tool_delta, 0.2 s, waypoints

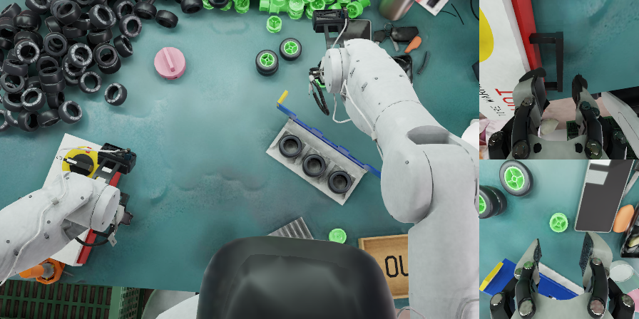R 193 1212 397, -3 95 31, 100 1 7, 56. L -255 1214 98, 0 100 0, 94 0 -33, 33. Camera 1299, 0 99 17, 100 0 0

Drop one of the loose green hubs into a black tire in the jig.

R500496508501502498501 L500500500500500500501
